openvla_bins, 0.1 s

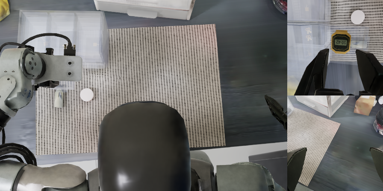R 277 -12 816, -39 -60 70, 89 -44 12, 82. L -191 -49 933, 21 5 98, -3 100 -5, 36. Camera 1043, 0 -18 -98

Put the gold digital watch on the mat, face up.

128 128 128 128 128 128 255 128 128 129 128 128 128 114
